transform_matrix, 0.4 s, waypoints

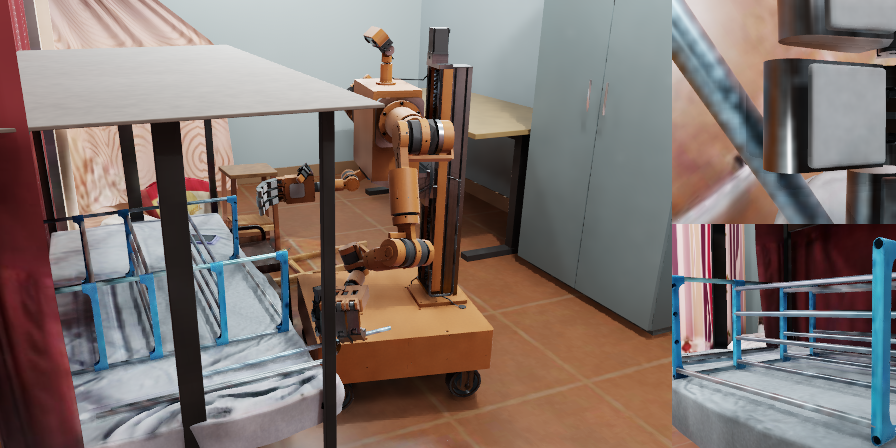R 321 -323 216, -5 99 12, -59 -12 80, 114, tips -130 -31 146, -226 -161 109, -204 -194 105, -175 -219 94. L 310 550 10, -1 0 -100, -41 91 0, 0, tips -139 69 118, -121 92 110, -67 84 91, -45 108 82. Base. Camera 584 2129 964, -17 -92 -34, -98 18 0
right matrix: -0.805 -0.591 -0.049 0.321 0.030 -0.122 0.992 -0.323 -0.592 0.797 0.116 0.216; gripper: 0.114; thumb: -0.130 -0.031 0.146; index: -0.226 -0.161 0.109; middle: -0.204 -0.194 0.105; ring: -0.175 -0.219 0.094
left matrix: -0.913 -0.407 -0.013 0.310 -0.407 0.914 -0.004 0.550 0.013 0.001 -1.000 0.010; gripper: 0.000; thumb: -0.139 0.069 0.118; index: -0.121 0.092 0.110; middle: -0.067 0.084 0.091; ring: -0.045 0.108 0.082
base: 0.000 0.000 0.000

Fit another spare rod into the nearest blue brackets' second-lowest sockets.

right matrix: -0.805 -0.591 -0.048 0.321 0.030 -0.122 0.992 -0.323 -0.592 0.797 0.116 0.216; thumb: -0.131 -0.031 0.146; index: -0.225 -0.161 0.110; middle: -0.203 -0.194 0.105; ring: -0.174 -0.219 0.094
left matrix: -0.923 -0.352 0.155 0.309 -0.356 0.934 0.004 0.551 -0.146 -0.052 -0.988 0.075; thumb: -0.140 0.069 0.118; index: -0.122 0.092 0.110
base: 0.000 0.000 -0.001
